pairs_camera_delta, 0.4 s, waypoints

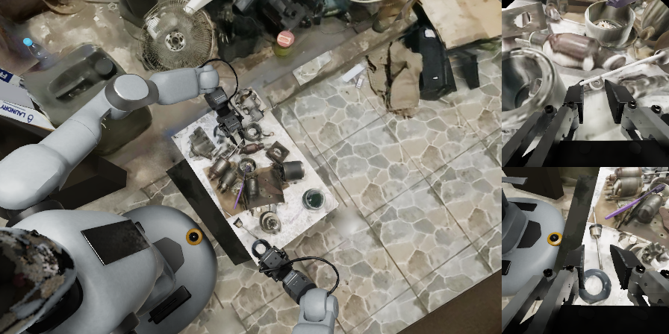R 23 265 1123, -55 -39 74, 70 -69 16, 32. L -40 -90 1325, 41 78 47, -85 51 -11, 27. Camera 1288, 2 -21 -98

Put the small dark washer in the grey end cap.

R: position x=-3 y=-4 z=-2 rotation rx=+0.4 ry=-0.2 rz=-0.1 grip=+1 | L: position x=+0 y=+1 z=+1 rotation rx=+0.0 ry=-0.1 rz=+0.0 grip=-1
